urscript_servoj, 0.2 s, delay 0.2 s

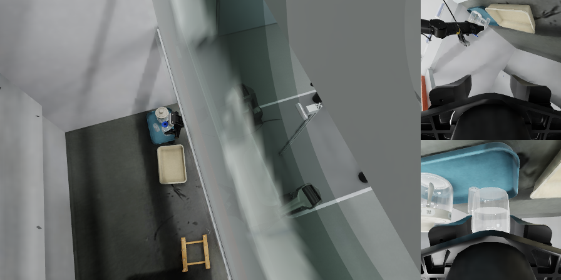R joints 5 112 -86 -50 21 60, 560 -318 97, 81 -22 -54, 27 96 2, 55. L joints 8 98 -83 -82 67 66, 428 148 248, 48 -86 -20, 72 51 -47, 66. Camera 522 328 1325, -13 -37 -92, -94 33 0
servoj([0.0808, 1.9621, -1.4955, -0.8652, 0.3620, 1.0424]) # right
rq_move(91) # right
servoj([0.1383, 1.7147, -1.4497, -1.4252, 1.1704, 1.1568]) # left
rq_move(59) # left

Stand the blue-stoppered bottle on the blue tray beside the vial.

servoj([0.0736, 2.0081, -1.4172, -1.2165, 0.2938, 1.3779]) # right
rq_move(121) # right
rq_move(60) # left
